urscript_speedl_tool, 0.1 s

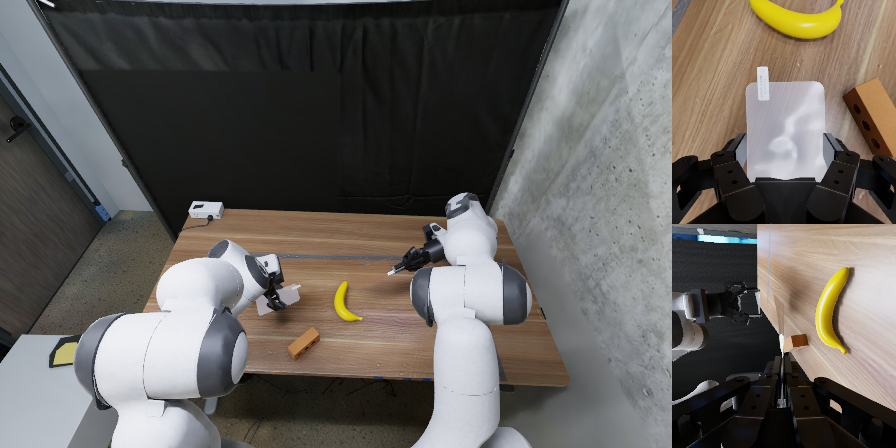R 226 903 629, -89 38 -26, 38 92 6, 2. L -168 974 558, 39 91 12, 31 -1 -95, 65. Camera 1103, 1 74 67, 100 -2 0

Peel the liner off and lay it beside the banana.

speedl(in_tool([-0.034, 0.043, -0.048, 0.01, 0.05, 0.01]), a=5) # right
rq_move(254) # right
speedl(in_tool([-0.070, 0.019, -0.016, 0.00, -0.07, 0.00]), a=5) # left
rq_move(93) # left
